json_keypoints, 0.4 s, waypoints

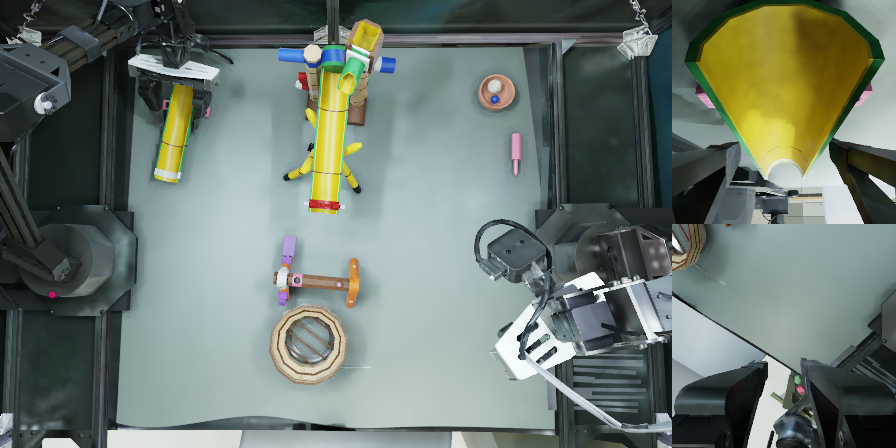R -100 -238 267, -24 9 -97, 50 -84 -20, 25. L 259 293 27, -69 12 -71, -18 -98 1, 61. Camera 3 -2 854, 7 0 -100, 0 -100 0
{"right": {"points": [-71.6, -248.7, 382.9, -111.7, -219.0, 271.4, -89.0, -256.9, 262.3]}, "left": {"points": [341.8, 278.9, 112.6, 251.5, 253.4, 27.6, 266.0, 332.7, 26.6]}}

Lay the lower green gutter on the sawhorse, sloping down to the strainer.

{"right": {"points": [-71.3, -249.2, 382.6, -111.5, -219.1, 271.3, -88.5, -257.3, 262.0]}, "left": {"points": [342.1, 278.2, 111.9, 256.7, 282.0, 27.0, 260.7, 304.2, 26.9]}}
